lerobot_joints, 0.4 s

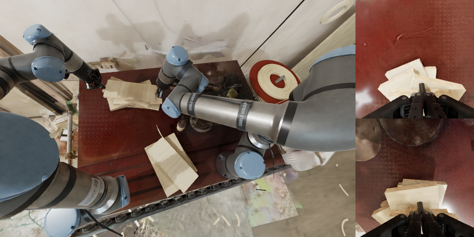R joints -46 -103 -114 -38 98 152, 476 -37 117, 8 27 -96, -96 29 1, 0. L joints -81 -108 -101 -69 75 -63, 564 254 121, -8 -27 -96, 96 -29 0, 0. Camera 97 5 776, 30 -18 -94, -22 -97 11
{"right_j1.pos": -46.0, "right_j2.pos": -103.2, "right_j3.pos": -114.3, "right_j4.pos": -38.0, "right_j5.pos": 98.3, "right_j6.pos": 151.9, "right_grip.pos": 0, "left_j1.pos": -80.7, "left_j2.pos": -107.7, "left_j3.pos": -100.9, "left_j4.pos": -69.1, "left_j5.pos": 75.1, "left_j6.pos": -63.4, "left_grip.pos": 0}

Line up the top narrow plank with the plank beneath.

{"right_j1.pos": -42.7, "right_j2.pos": -101.7, "right_j3.pos": -116.2, "right_j4.pos": -35.7, "right_j5.pos": 95.6, "right_j6.pos": 161.6, "right_grip.pos": 0, "left_j1.pos": -81.4, "left_j2.pos": -111.1, "left_j3.pos": -95.8, "left_j4.pos": -72.5, "left_j5.pos": 75.6, "left_j6.pos": -57.2, "left_grip.pos": 0}
